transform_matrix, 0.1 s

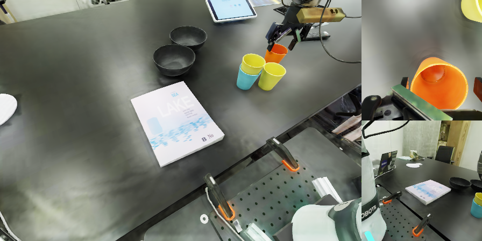R 514 -393 87, -2 1 -100, 34 94 1, 88. Camera 139 273 483, 50 -30 -81, -47 -88 3
matrix: -0.939 0.345 -0.016 0.514 0.344 0.939 0.012 -0.393 0.019 0.006 -1.000 0.087; gripper: 0.088

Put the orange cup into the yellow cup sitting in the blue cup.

matrix: -0.939 0.343 0.002 0.523 0.343 0.939 0.001 -0.398 -0.001 0.002 -1.000 0.074
